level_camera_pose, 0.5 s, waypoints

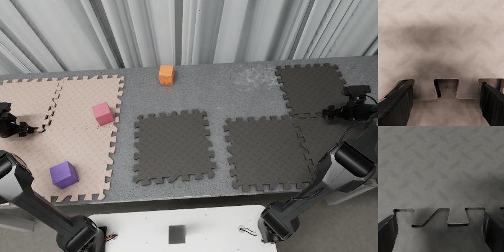R 568 746 522, -2 80 60, 100 -1 5, 88. L -682 765 460, -2 89 46, 100 0 3, 72. Camera 795, -2 85 52, 100 2 0
R642686380498580560600499505088 L330691365498589546600500503072

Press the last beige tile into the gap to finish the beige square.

L331692365496588547600501506062
